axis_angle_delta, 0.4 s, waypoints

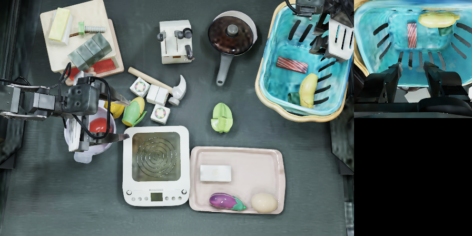R 178 -295 155, 7 25 -97, -96 27 0, 35. L 2 105 144, 0 -84 -55, 100 1 -2, 61. Camera -157 -12 851, 23 1 -97, 2 -100 -1

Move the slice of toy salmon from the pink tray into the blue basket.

right position: 0.2 -0.2 0.0; rotation: 0.10 0.27 -0.96 1.2; gripper: 3.4
left position: 0.0 0.0 0.1; rotation: -0.99 0.10 0.06 0.1
